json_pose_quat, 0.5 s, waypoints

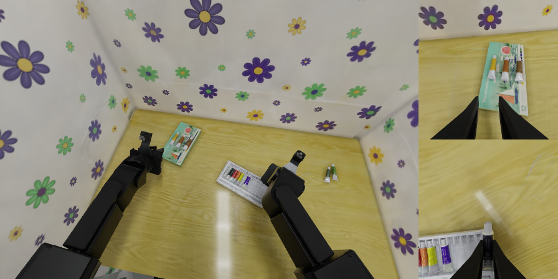R 414 -204 68, 32 -20 -92, -62 -79 -4, 11. L 520 203 93, 79 -23 -58, -29 -96 -1, 25. Base. Camera 214 28 678, 51 -1 -86, 0 -100 1
{"right": {"position": [0.414, -0.204, 0.068], "rotation": [0.043, 0.925, -0.325, 0.190], "gripper": 0.011}, "left": {"position": [0.520, 0.203, 0.093], "rotation": [0.063, 0.878, -0.130, 0.457], "gripper": 0.025}, "base": [0.000, 0.000, 0.000]}

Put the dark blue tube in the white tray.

{"right": {"position": [0.415, -0.139, 0.057], "rotation": [0.027, 0.950, -0.270, 0.155], "gripper": 0.000}, "left": {"rotation": [0.064, 0.878, -0.130, 0.456]}}
